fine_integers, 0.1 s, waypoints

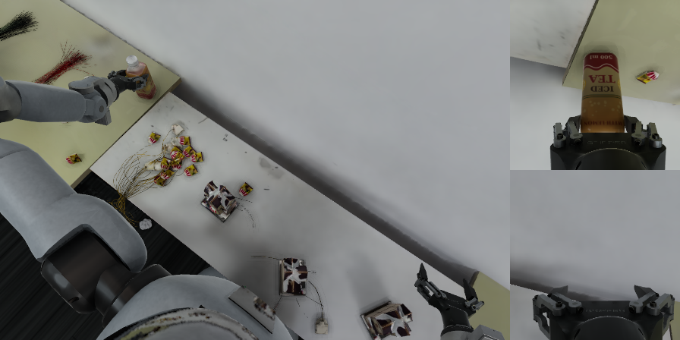R 426 -336 172, 78 22 -58, 27 -96 0, 102. L 427 747 114, 74 33 -58, -38 92 3, 66. Camera 103 9 1001, 29 22 -93, 60 -80 0
42593,-33646,17187,-26579,-3682,-13707,10180,42683,74748,11446,-4164,21664,2510,6625

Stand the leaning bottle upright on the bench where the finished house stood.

42593,-33646,17187,-26580,-3682,-13707,10180,42552,74693,11207,-4196,21770,2501,10180
